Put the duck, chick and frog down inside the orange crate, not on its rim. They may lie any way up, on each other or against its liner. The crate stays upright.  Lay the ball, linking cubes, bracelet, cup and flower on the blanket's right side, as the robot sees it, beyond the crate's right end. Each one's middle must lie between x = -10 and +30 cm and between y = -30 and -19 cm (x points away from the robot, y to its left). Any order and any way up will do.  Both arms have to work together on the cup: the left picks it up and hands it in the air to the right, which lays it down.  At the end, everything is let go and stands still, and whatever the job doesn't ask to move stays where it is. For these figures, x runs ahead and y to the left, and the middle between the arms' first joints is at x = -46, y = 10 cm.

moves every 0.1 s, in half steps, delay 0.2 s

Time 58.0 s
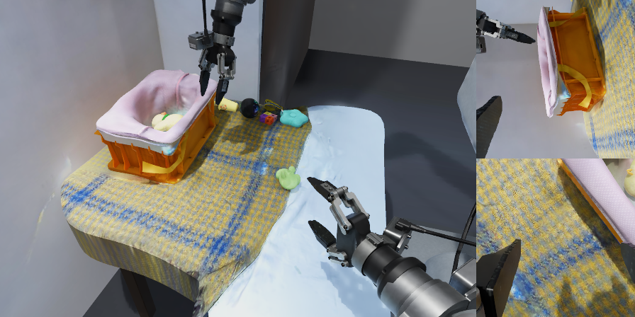C540 R489607422482592466428511568071e569484477 L529604346453518586514598487088e573517231

R591542451503432505500
R590542449503432505500
R594548450503434505500e486518491
R601552446503432505500e483524493
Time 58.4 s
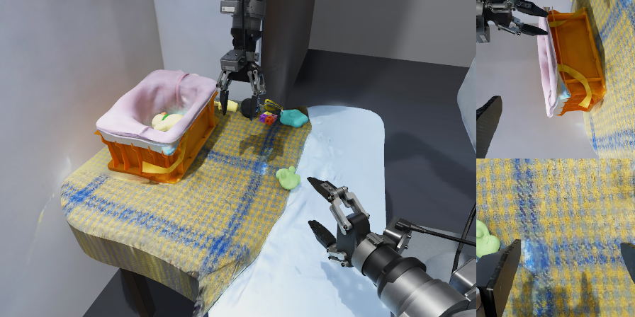C540 R503614415493593463405505532071e567483474 L529604346453518586514598487088e573517231

R606554437501436504500
R607554434501440504500
R595546446501456503500
R580534459500472500500e489522494
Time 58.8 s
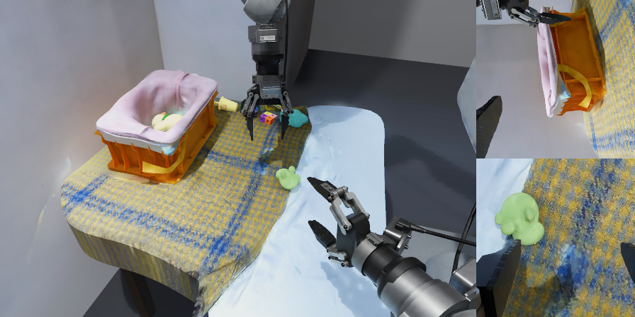C540 R522624405504594465401499486071e563486472 L529604346453518586514598487088e573517231

R545516477501486498500e498518506
R519504485
R502500494
hold
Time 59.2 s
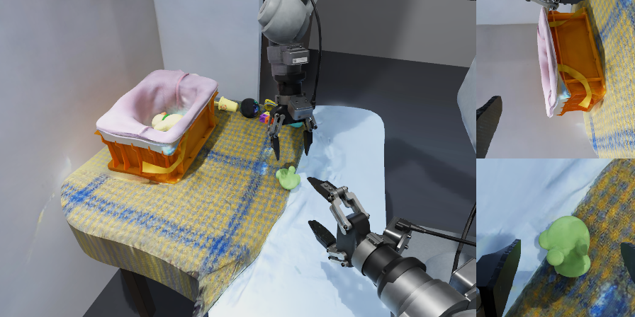C540 R532628400509594467404500474071e561489470 L529604346453518586514598487088e573517231

hold
R501536498498496499500
R501572496498492499500
R504586499
R502578501
